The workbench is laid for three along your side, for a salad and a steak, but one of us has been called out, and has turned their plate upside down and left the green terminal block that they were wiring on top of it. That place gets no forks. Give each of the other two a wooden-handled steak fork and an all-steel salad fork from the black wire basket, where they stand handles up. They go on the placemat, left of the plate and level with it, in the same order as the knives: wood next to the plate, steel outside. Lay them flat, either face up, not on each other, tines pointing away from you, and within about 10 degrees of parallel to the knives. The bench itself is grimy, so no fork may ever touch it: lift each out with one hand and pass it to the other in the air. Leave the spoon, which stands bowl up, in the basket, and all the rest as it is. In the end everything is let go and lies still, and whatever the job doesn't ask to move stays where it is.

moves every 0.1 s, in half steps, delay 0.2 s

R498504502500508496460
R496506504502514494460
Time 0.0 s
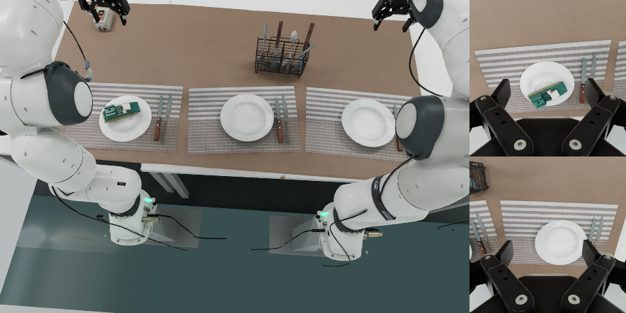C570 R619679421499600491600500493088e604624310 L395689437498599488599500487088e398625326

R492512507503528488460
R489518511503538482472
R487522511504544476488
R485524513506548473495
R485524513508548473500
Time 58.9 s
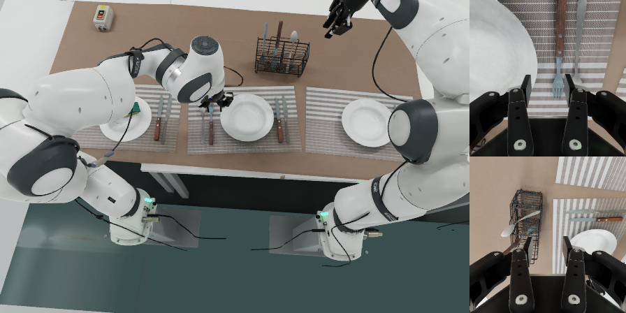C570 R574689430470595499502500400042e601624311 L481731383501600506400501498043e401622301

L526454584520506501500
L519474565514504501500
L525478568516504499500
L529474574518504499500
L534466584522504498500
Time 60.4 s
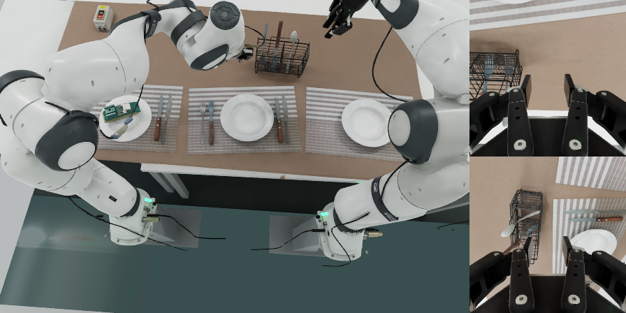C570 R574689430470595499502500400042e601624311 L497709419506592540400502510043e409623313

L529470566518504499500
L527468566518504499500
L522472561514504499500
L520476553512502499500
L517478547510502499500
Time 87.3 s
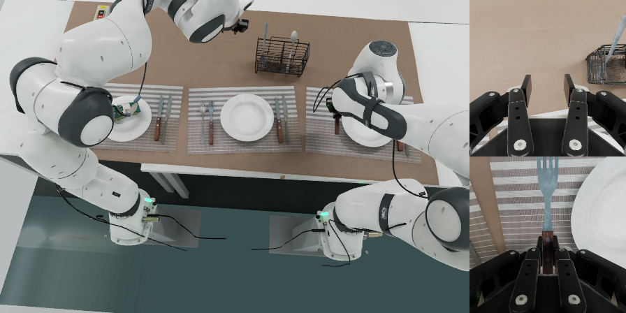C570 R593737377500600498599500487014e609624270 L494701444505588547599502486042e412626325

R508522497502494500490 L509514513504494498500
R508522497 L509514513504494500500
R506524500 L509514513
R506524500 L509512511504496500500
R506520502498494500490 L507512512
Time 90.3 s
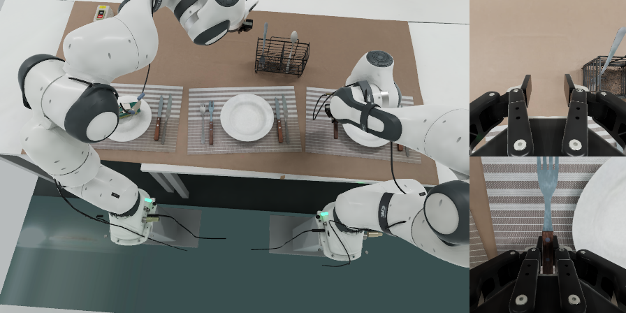C570 R594745376500600500600500490014e608623273 L498704447505586551600500492042e415628329

R500548494 L593516537
R500542494 L593514539498496502500
R500536494 L593512539
R500524494 L566506531
R499524492 L563512534500496500500
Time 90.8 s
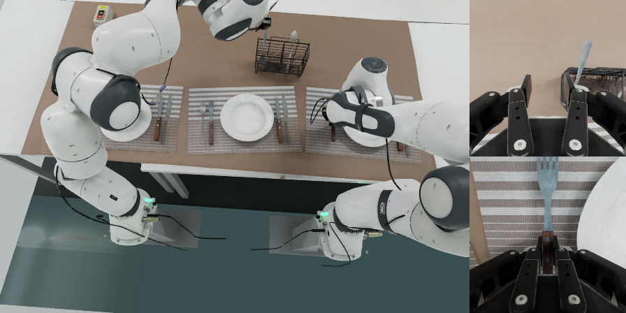C570 R594752377500600499600500490014e607622279 L514706452504586551600500492042e424635339

R499524492 L557516538
R499522492 L546514533
R499522492 L535524534
R499520492 L520530533
R499518492 L510532531
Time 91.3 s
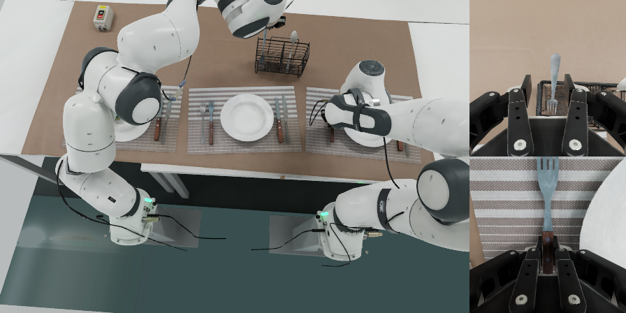C570 R594755377500600499600500490014e607621282 L527710457504586551600500493042e432644347

R499514492 L502520524
R499510492 L499514520
R497508492 L499510516
R497508492 L499508514
R497508492 L499508514
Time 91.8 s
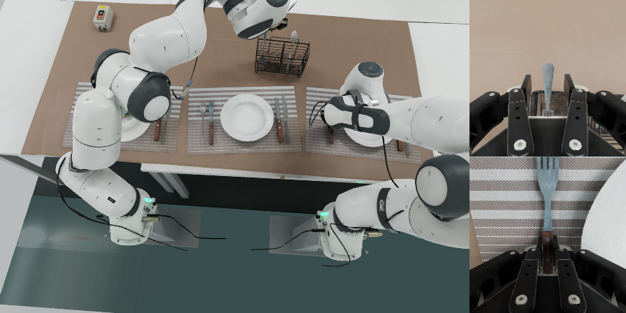C570 R594757377500600499600500491014e606621283 L529716462503586551600500494042e436649351

R497508492 L501508514
R497508492 L501510514
R497508492 L501510516
R498506494 L501508514
R498504496 L503502512
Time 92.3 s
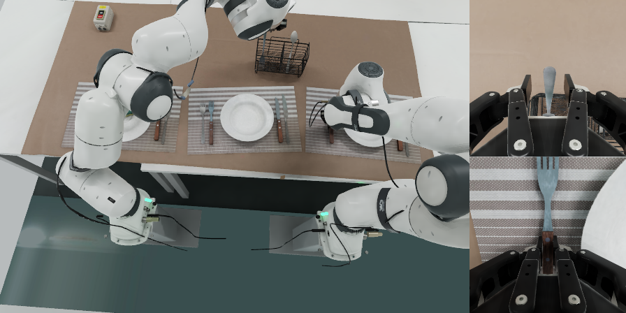C570 R594757377500600499600500491014e606621283 L528719463502586551600501494042e437651352

L503498510
L503494508
L502492506
L500492506
L500494504
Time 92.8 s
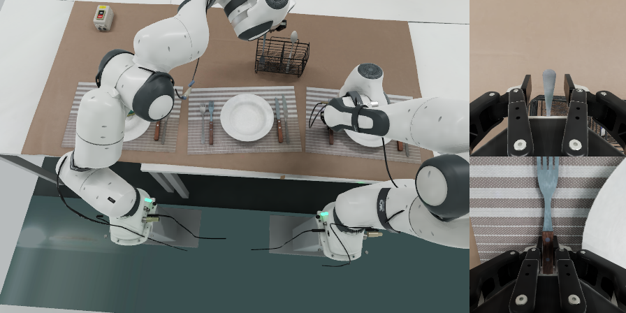C570 R594758376500600499600500491014e606621283 L529720464502586551600501494042e437652353

L500498504
hold
hold
R498500498500500500515 L500500502500498498460
R498500498500500500515 L498500502500498498460
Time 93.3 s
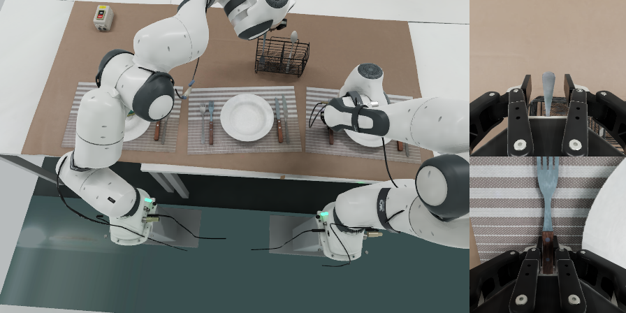C570 R594758376500600499600500491014e606621283 L529720464502586551600501494042e437652353

R498500498500500500515 L498500502500498498460
R498500500500500500507 L500500500500500500474
L500500500498500500487
L500500500498500500487
L500500500498500500487
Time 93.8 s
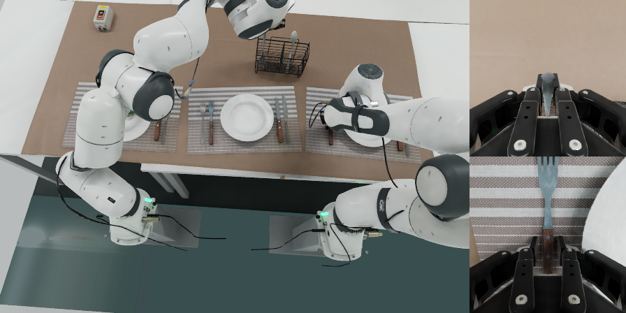C570 R594758376500600499600500491029e606621283 L529720465502586551600500495014e437652353

hold
hold
hold
hold
R498484500 L498484498500500500490
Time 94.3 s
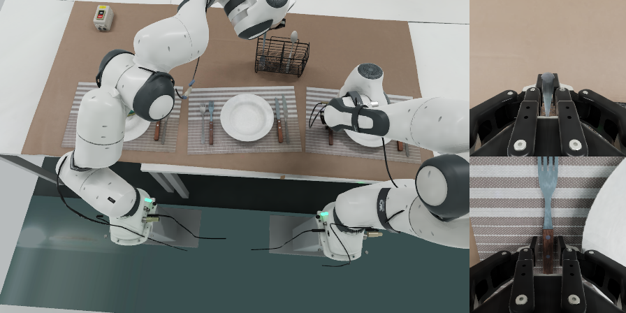C570 R594758376500600499600500491029e606621283 L529719465503586551600500495014e437652353

R500468500 L498468496502500500490
R500436500 L498432496506500500490
R500404498 L496404494510500501490
R494374502500504502500 L491378491512500503490
R488356503502508502500 L489364491514500503490
R473356512502516504511 L485362491516500503490
R455364519502526506511 L481368491516500503490
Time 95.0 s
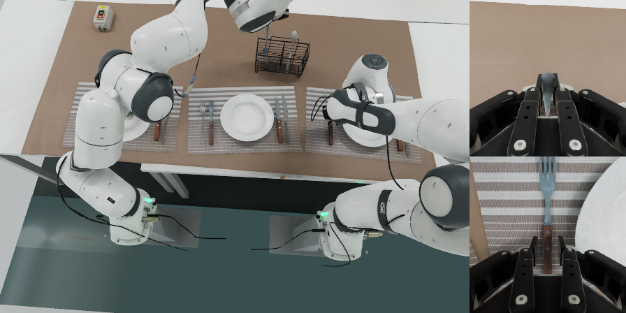C570 R594748377500600498600500490029e607622278 L531707466504583555600498495014e437650351

R440390530501534508511 L475394488510494497490
R431412539499540510500 L469416484506490494490
R427432545497542510500 L458452477495480486490
R425446550493544511500 L452480469486472477490
R426456554491546511500 L447502460480466471490
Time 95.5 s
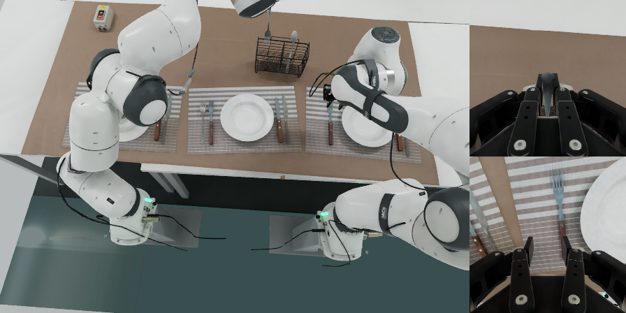C570 R587727383496600501597504475040e608623271 L529685465505579561600495498014e435645347

R424460558491546511500 L439514454476464468490
R424460560489546511500 L432520447474462468490
R422458560489544511500 L430518443474462468490
R422456560489544511500 L432516441474460470490
R422456560489544511500 L433516439474460470490
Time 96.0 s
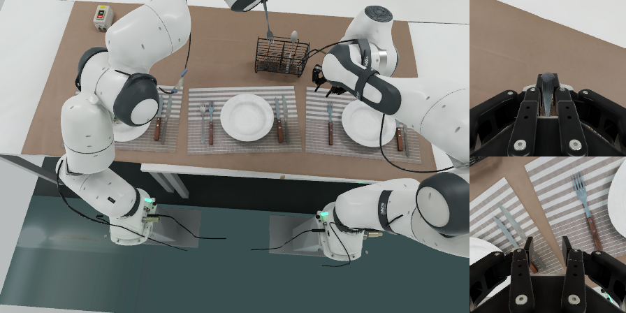C570 R574719393490599502586510449040e605622279 L522684462507584553596479520014e431641344

R424456558489544511500 L435518439474460470490
R424454558487546513500 L435520439472458472490
R424454558487546513500 L434520441472458472490
R424452560487544513500 L434520441472456474490
R424454560487544513500 L433520439472456476490
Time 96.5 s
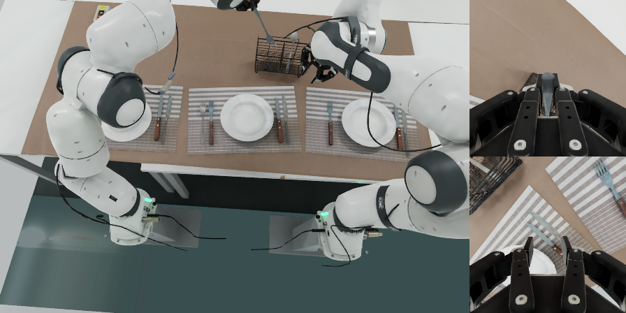C570 R562713403484599502568512428040e601621289 L514687455512590542582468547014e424636340

R422454560485544513500 L433518437470456478490
R422454560485544513500 L433518435470456478490
R422452560485542513500 L433516435468454480490
R422452560483542513500 L433518435468454480490
R422452560483542513500 L433518435469454482490
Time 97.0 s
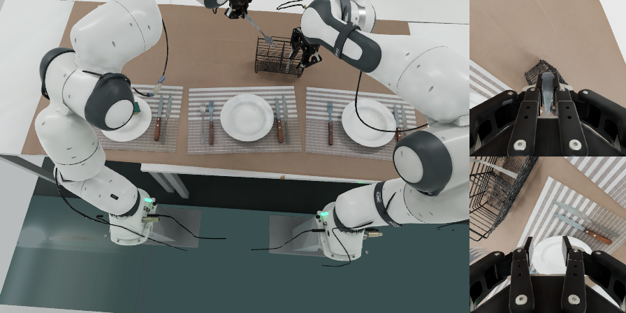C570 R550707413478598502547512413040e598622298 L506689450515594531564466569014e420632337

R422452560483542513500 L435518437469454482490
R426452558483540513500 L437518436469454484490
R443462542487530509500 L450514445477466488490
R451464538487526509500 L452512445477466490490
R454466533489524509500 L454512445475466490490
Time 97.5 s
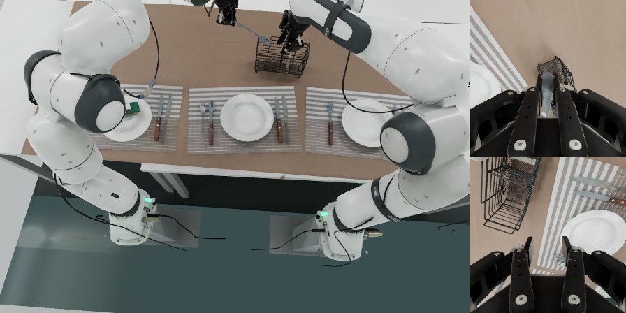C570 R537700424472596501521507402040e595624310 L496692443519597518536476590014e415629333

R462468527489520509500 L458512449477468492490
R466470523491516509500 L458510451477470492490
R471474518490514507500 L460510453479472491490
R475474514492512507500 L462510453481472493490
R477476512492510507500 L467508456483476493490
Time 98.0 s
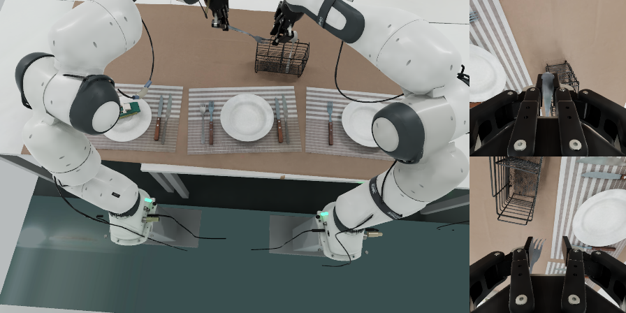C570 R531697430469595501508504400040e593626316 L491694439521597509519487597014e413628331

R480478507492508507500 L469508456486480495490
R482480505492508505500 L471506456486480495490
R484480505494508504500 L471506456486480495490
R486482503494506504500 L475504460488484495490
R488482501494504504500 L477504464490486495490
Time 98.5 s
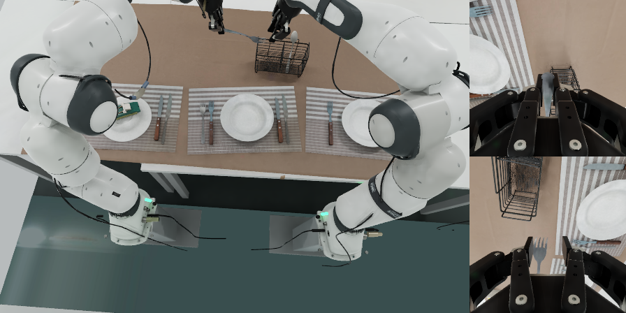C570 R528695432468595501504502400040e592627319 L487695437521598505507494600014e412628330

R490484501494504504500 L477504464490488495490
R492484501494504504500 L481504465492490495490
R492484499496504504500 L484504467492492497490
R492484499496502504500 L486502469494492496490
R492482499496502504500 L486502469494494496490
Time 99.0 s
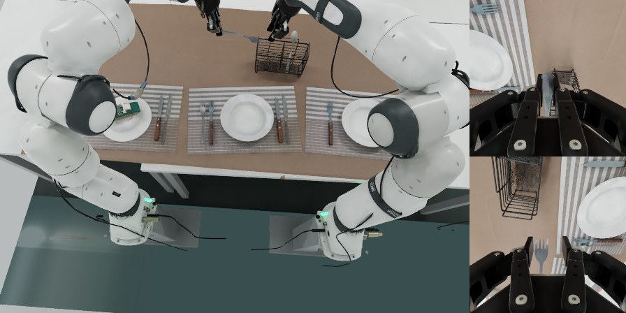C570 R528695432468595501503502400040e592627319 L485695435522598502502498600014e411627329

R492482499496502504500 L488500471496494496490
R492484499496502504500 L488500471496494496490
R492484499496502504500 L488500471496494496490
R492484499496502504500 L488502471496494496490
R492484499496502504500 L488502471496494496490
R492484499496502504500 L488502471496494496490
R494486498496502504500 L488502471496496496490
R498490500 L488502471496496496490
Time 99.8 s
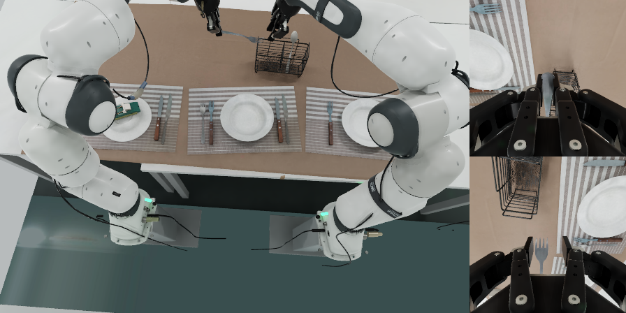C570 R527695432468595501502502400040e592627319 L485695435522598502501498600014e411627329

R500496502 L486502473496496496490
L488504477
L488506479
L490508479
L490508479
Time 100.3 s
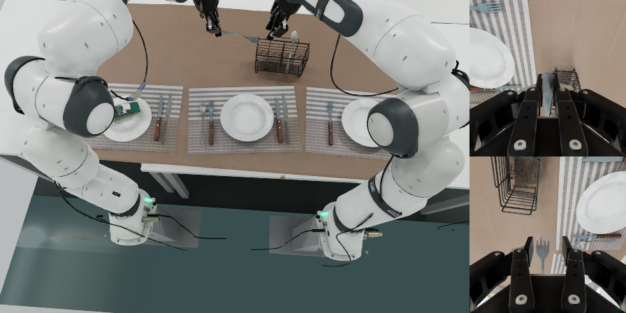C570 R526693432467594500502501400040e592627320 L485694434523597501500498600014e410627328

L490508479
L491508481
L491506481
L491506483
L493504486
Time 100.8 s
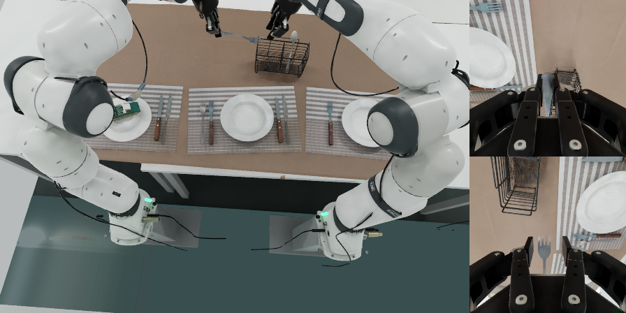C570 R527693432466594500502500400040e592627320 L484695433523597501500499600014e410627328

L495504488
L495504488
L497504488
L497504488
L497504488
L497504488
L495504488
L495502490
L498502494
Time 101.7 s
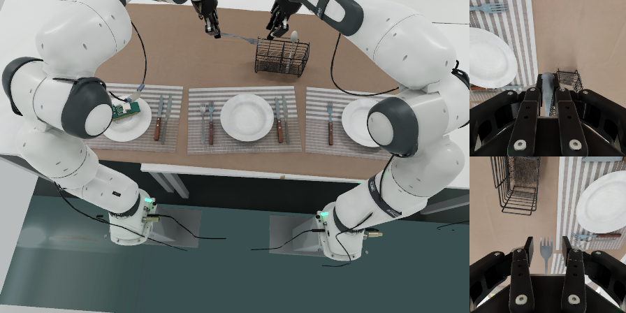C570 R527693432466594500502500400040e592628320 L484695432523597500499500600014e410626327

hold
hold
hold
hold
hold
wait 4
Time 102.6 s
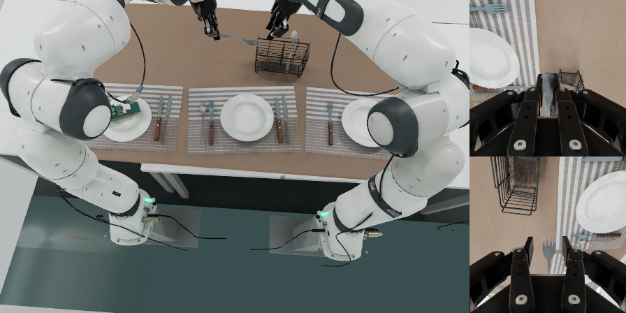C570 R527693432466594500502500400040e592628320 L483696431524597500499501600014e409626326

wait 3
R480498497502502500500
R458494497
R429490495506502500500
R410488499510504501500
R406490501512504499500
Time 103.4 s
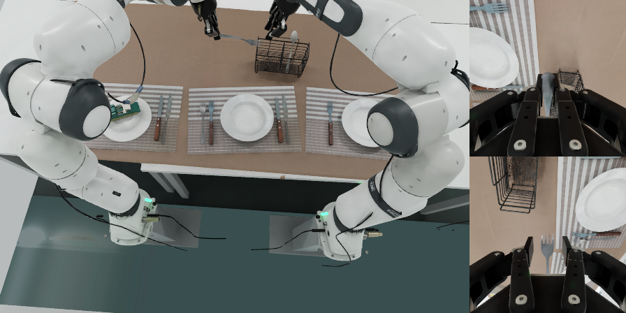C570 R524693431466594499501500400040e591628320 L484696431524597500499500600014e409626326

R406494503512504499500
R414498506514504497500
R434502509512502495500
R447512512512502495500
R459516515510502493500
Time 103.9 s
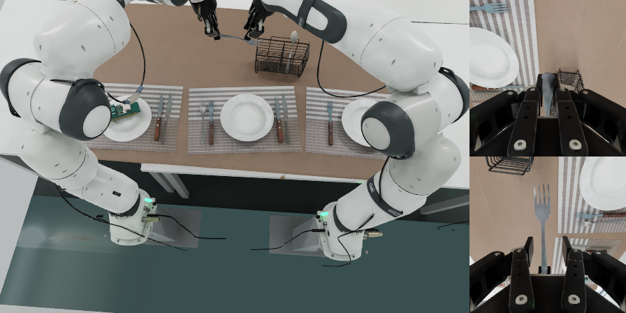C570 R506690429463593504499504400040e588628321 L484696431524597500499500600014e409626326

R471516516510502493500
R477520516508500493500
R481520513508500495500
R483520513508500495500
R485518513508500493500
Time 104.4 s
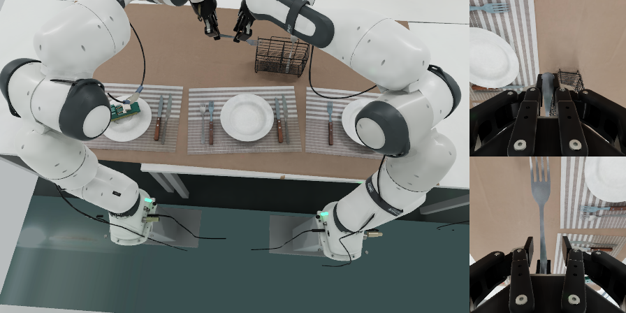C570 R498693429463593506498505400040e585630323 L484696431524597500499500600014e409626326

R489514511508500493500
R491514511508500493500
R491514511508500495500
R491516513508500495500
R495512510508500495500
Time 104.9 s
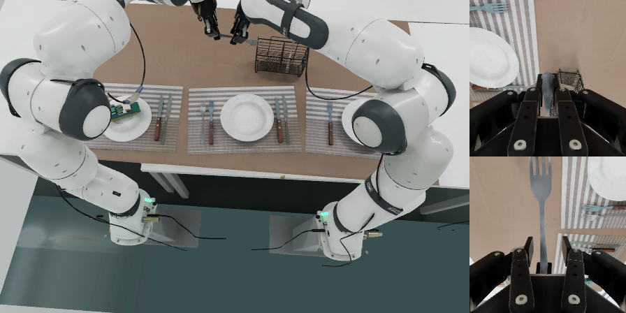C570 R495696430463593506498506400040e584631324 L484696431524597500499500600014e409626326

R497508508506500494500
R499504508506500494500
R501502508508500493500
R501502508508500493500
R501502508508500493500
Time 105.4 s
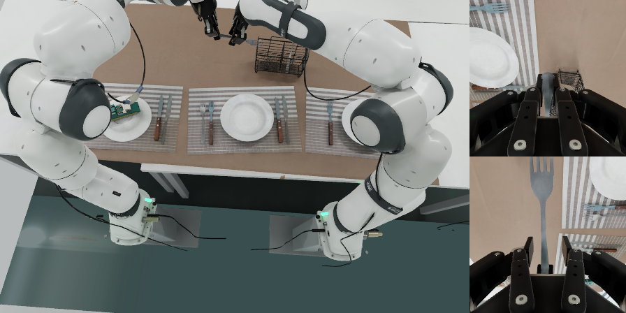C570 R494698430463593506497506400040e583631325 L484696431524597500499500600014e409626326

R501502508508500493500
R501502508508500495500
R501502508508500495500
R501502508506500496500
R500502506506500494500
R502502506506500494500
R502502506506500494500
R502502506506500494500
R502502506506500494500
R502502506506500494500
R500500506506500496500
R498500504
R498500504
R500500504
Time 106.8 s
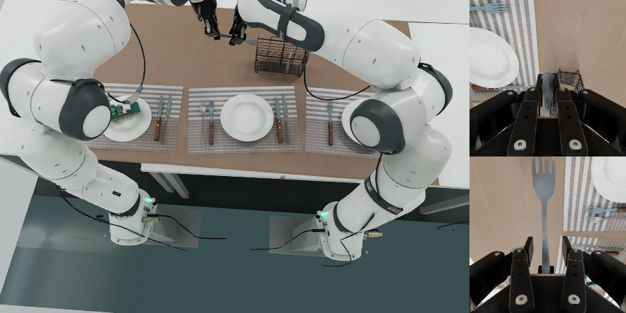C570 R495698431465593508498508400040e583631325 L484696431524597500499500600014e409626326

R502500504
R502500504
R502500504502500500460
R502500504502500500460
R502500504502500500461
R502500504502500500478
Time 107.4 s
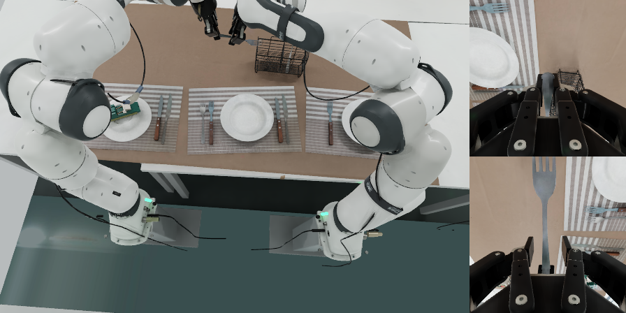C570 R494698431465593508498508400031e583631325 L484696431524597500499500600014e409626326

R500502500500500500493
R500502500500500500493
R500502500500500500493
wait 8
L498500502500500502529
L498500502500500502529
L498500502500500502529
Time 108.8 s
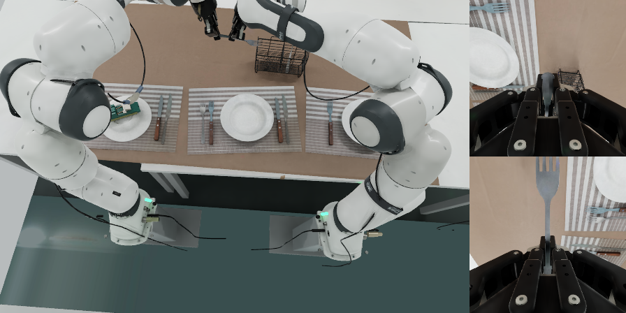C570 R494698431465593509497509400008e583631325 L484696431524597500499500600014e409626326

L498500502500500502519
L500500502500500502507
R502494500 L500500500
R502494500
R502494500
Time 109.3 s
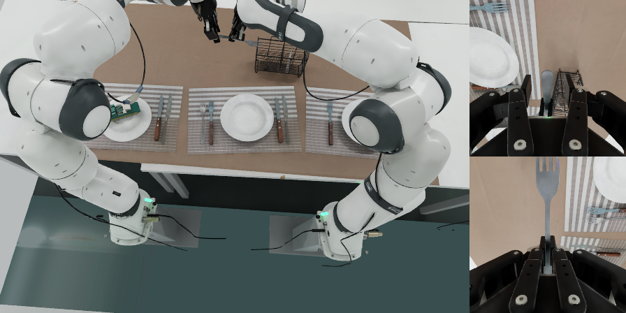C570 R494699431465593509497508400008e583631325 L484695431524597500498500600042e409626326

R502494500
R502494500
R502494500
R502494500
R526496498 L488492501
R550496498502498500493 L478486502
R577502486504490498493 L466478500
R596508471506482494493 L452474497
R603512456506476494493 L443470492
R600518441505470492493 L431470489
R595522429507464491493 L423472486
R583524428505464492493 L425478483
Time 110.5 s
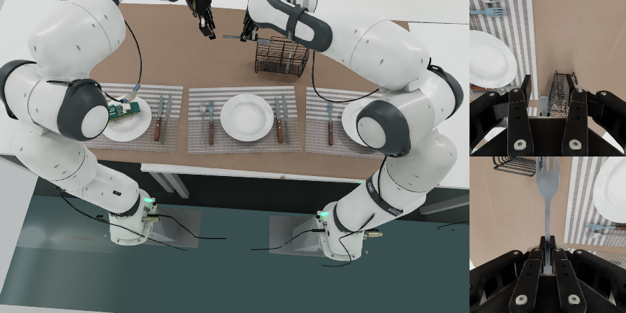C570 R506700432468594509505511401008e586629321 L479692433524597501496500600042e408625325

R583526426507462491493 L420488480
R585526426507462491493 L418496476498506500500
R579524432507464491493 L424502471498506498500
R583526432507464491493 L426506469498506498500
R585526432507460491493 L427506467498506498500
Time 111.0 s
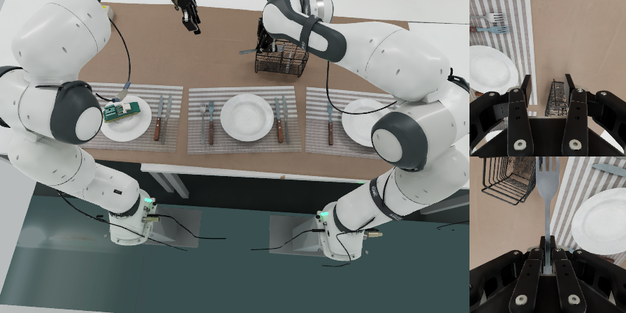C570 R519704424473596507525514404008e591625313 L468688434523597502496499600042e405624322

R580526436507464491493 L438506468498506498500
R584526436507462491493 L442506468498506496500
R587528434509460489493 L446506470498506496500
R582526438507462489493 L452506469498504496500
R584526436507462489493 L460504471498504496500
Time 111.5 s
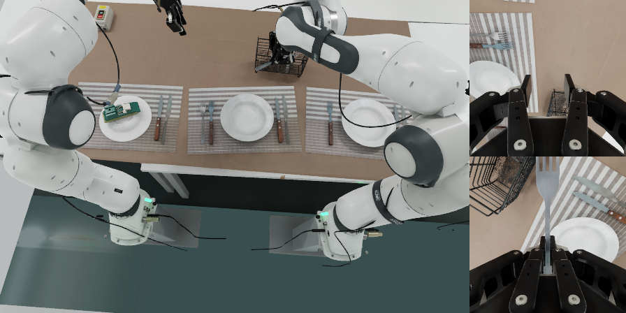C570 R532709414478597504548515414008e595622303 L455688432522598502497499600042e402623317

R585526434507460489493 L466504472498506496500
R582524436507462489493 L470504472498506496500
R583526434507462489493 L476504474498506496500
R585526432505460490493 L480504475498506496500
R580524436505462492493 L484504475498506496500
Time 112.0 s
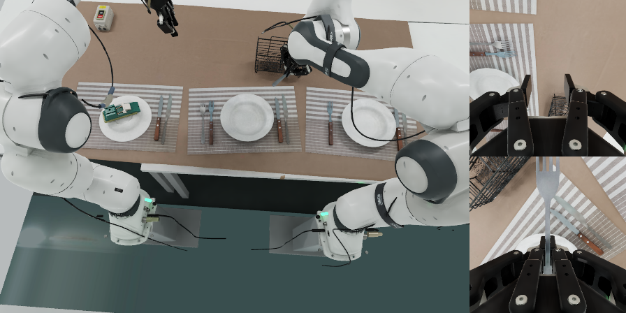C570 R546714405484599503568513428008e598621295 L448689432522598502497499600042e401623315

R581524434505460492493 L488502477498506496500
R585526434505458492493 L490502477498504496500
R580524436503462492493 L490502477498504496500
R581526434503462492493 L490502479498504496500
R581526432503460492493 L492502478498504496500
